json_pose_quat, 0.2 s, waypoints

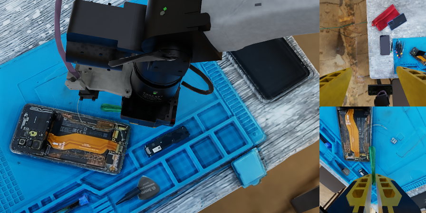R 243 -53 61, 3 16 -99, 78 -62 -8, 8. L 275 443 307, 46 -1 -89, -2 -100 0, 94. Camera 56 30 667, 28 -16 -95, -50 -87 0
{"right": {"position": [0.243, -0.053, 0.061], "rotation": [0.066, -0.898, -0.432, -0.050], "gripper": 0.008}, "left": {"position": [0.275, 0.443, 0.307], "rotation": [0.004, 0.971, -0.008, 0.239], "gripper": 0.094}}

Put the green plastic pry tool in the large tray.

{"right": {"position": [0.224, -0.017, 0.074], "rotation": [0.077, -0.859, -0.503, -0.049], "gripper": 0.002}}
